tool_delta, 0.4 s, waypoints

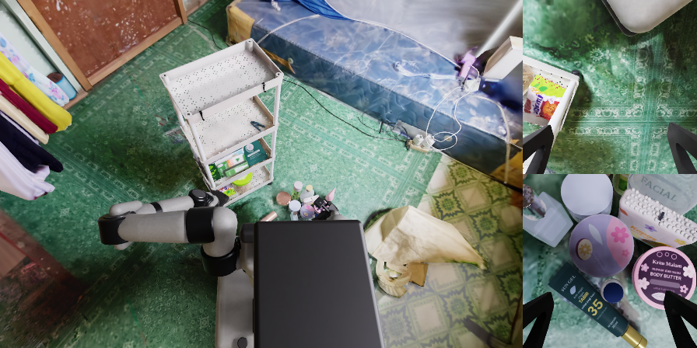R 297 1386 480, -39 84 38, 67 -3 74, 89. L -197 1136 406, -3 100 1, -55 -1 -83, 89. Camera 1494, 0 89 46, 100 0 0

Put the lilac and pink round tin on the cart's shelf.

R501491561500520503499 L500500500
